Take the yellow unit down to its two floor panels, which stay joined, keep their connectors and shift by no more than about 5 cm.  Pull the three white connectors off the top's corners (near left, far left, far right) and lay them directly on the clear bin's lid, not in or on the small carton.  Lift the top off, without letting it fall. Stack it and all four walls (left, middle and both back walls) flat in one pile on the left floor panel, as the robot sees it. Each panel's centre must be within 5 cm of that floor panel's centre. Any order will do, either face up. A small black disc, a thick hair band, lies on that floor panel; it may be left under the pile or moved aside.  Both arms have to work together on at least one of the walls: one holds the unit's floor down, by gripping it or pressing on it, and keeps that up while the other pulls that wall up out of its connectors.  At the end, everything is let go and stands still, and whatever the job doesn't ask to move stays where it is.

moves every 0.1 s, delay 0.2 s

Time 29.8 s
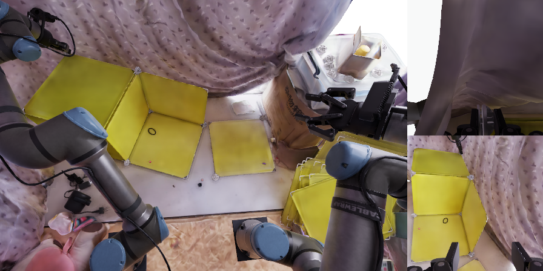C565 R577608327434551555550475583060 L355677441512589544596500473019

L500493500500500500480
L499487499
L500485497
L499470489
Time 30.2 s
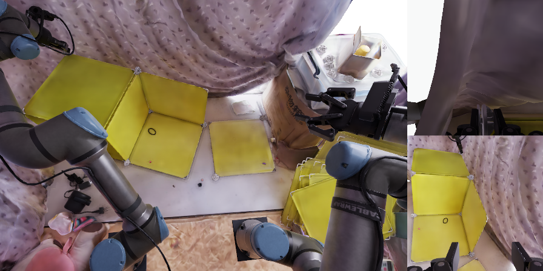C565 R577608327434551555550475583060 L355675441512589543596500473019

L498460481
L497452467
L497454459
L497463457
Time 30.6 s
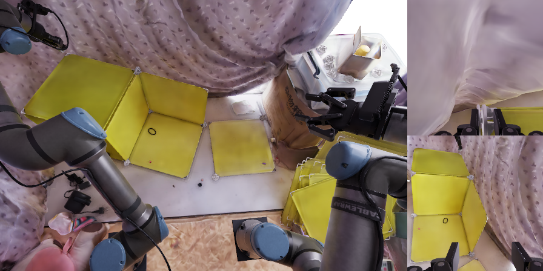C565 R577608327434551555550475583060 L355666436512589543596499473019

L497468463
L498482479
L499491490
hold
